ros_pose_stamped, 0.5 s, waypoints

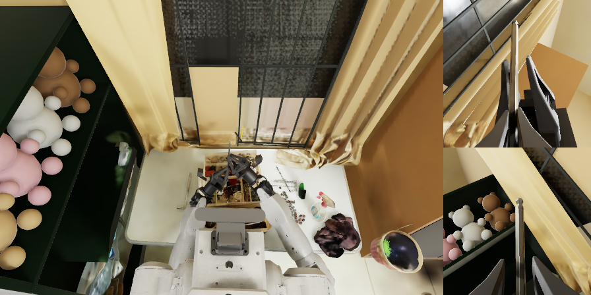R 538 -6 410, 52 71 47, 80 -21 -56, 25. L 507 10 358, 48 -62 61, -82 -9 56, 8. Camera -89 -1 1424, 56 3 -83, 2 -100 -2
right_pose: {position: {x: 0.5385, y: -0.0062, z: 0.4102}, orientation: {x: -0.509, y: -0.063, z: -0.589, w: 0.624}}
right_gripper: {position: 0.0252}
left_pose: {position: {x: 0.5072, y: 0.0096, z: 0.3583}, orientation: {x: 0.439, y: -0.026, z: 0.592, w: 0.675}}
left_gripper: {position: 0.0080}

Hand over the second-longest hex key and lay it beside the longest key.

right_pose: {position: {x: 0.5442, y: -0.0411, z: 0.4002}, orientation: {x: -0.550, y: -0.076, z: -0.589, w: 0.587}}
right_gripper: {position: 0.0272}
left_pose: {position: {x: 0.5065, y: 0.0446, z: 0.3533}, orientation: {x: 0.483, y: -0.022, z: 0.596, w: 0.641}}
left_gripper: {position: 0.0000}
